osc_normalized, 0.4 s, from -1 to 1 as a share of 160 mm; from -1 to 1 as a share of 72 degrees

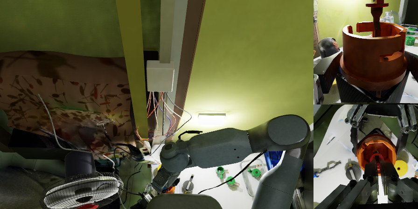R 261 14 182, -7 5 -100, 61 80 0, 6. L 269 9 110, 67 -74 -8, -74 -67 0, 82. Camera 15 54 1300, 49 1 -87, 2 -100 0

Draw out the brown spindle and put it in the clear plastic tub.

[0.046, -0.040, 0.184, 0.002, 0.000, -0.001, 1.00, 0.000, 0.000, 0.000, 0.000, 0.000, 0.000, 0.19]
